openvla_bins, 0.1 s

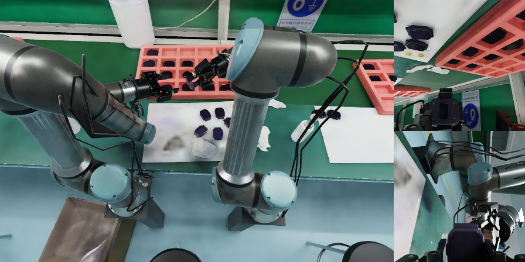R -24 -195 938, -85 52 -8, -17 -41 -90, 46. L -98 -190 923, 79 -27 56, -54 -75 40, 77. Camera 930, 0 -47 -88

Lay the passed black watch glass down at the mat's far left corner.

129 125 126 125 120 131 18 132 126 125 132 134 125 225
